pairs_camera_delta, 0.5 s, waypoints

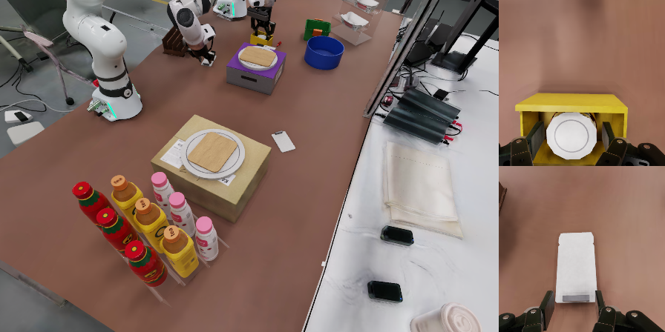R -228 -546 1387, 7 6 100, 97 21 -8, 50. L 69 -733 1534, -8 63 77, -86 -44 27, 65. Camera 841, 6 -59 -80

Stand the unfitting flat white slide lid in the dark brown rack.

R: position x=+1 y=+1 z=+15 rotation rx=+1.6 ry=-0.2 rz=-1.5 grip=+1 | L: position x=+0 y=+0 z=+0 rotation rx=+0.1 ry=+0.1 rz=+0.4 grip=+1
